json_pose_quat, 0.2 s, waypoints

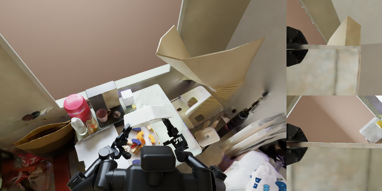R 509 -83 313, 78 55 28, -58 50 64, 10. L 384 176 396, 65 -40 64, 38 -56 -73, 10. Camera -106 42 1516, 56 4 -83, 7 -100 0
{"right": {"position": [0.509, -0.083, 0.313], "rotation": [0.626, 0.034, 0.598, 0.499], "gripper": 0.010}, "left": {"position": [0.384, 0.176, 0.396], "rotation": [0.326, -0.258, 0.335, -0.846], "gripper": 0.010}}

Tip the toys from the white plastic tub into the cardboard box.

{"right": {"position": [0.506, -0.095, 0.314], "rotation": [0.607, 0.038, 0.622, 0.493], "gripper": 0.000}, "left": {"position": [0.389, 0.163, 0.395], "rotation": [0.309, -0.285, 0.335, -0.843], "gripper": 0.000}}
